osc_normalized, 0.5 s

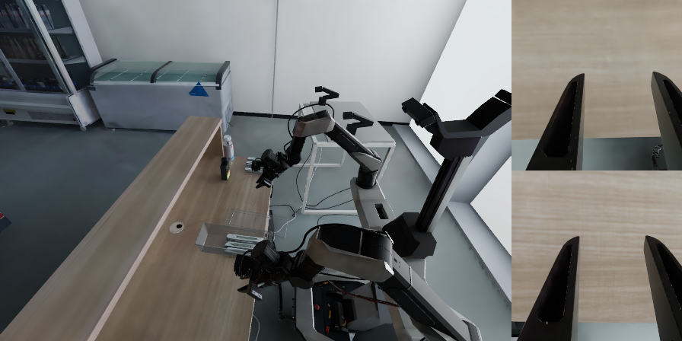R 500 -303 100, 63 -5 -77, 0 -100 6, 31. L 500 204 136, 71 -4 -70, -6 -100 0, 33. Camera 422 538 864, 8 -78 -62, -99 -11 0

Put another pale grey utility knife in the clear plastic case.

[-0.007, -0.463, -0.010, 0.046, 0.003, 0.008, 0.40, 0.000, 0.000, 0.000, 0.000, 0.000, 0.000, 0.36]
